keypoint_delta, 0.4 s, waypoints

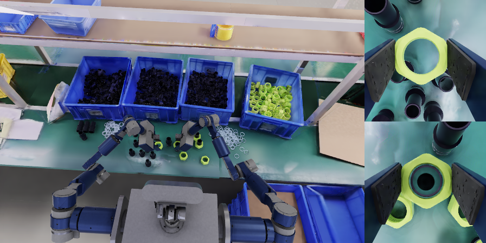R 2 1174 605, -41 91 6, 14 0 99, 47. L -112 1153 587, 41 91 2, 4 1 -100, 47. Camera 1246, 2 84 55, 100 -3 0

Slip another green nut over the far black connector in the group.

R499500500501499506500499495 L488492515500500507500500497
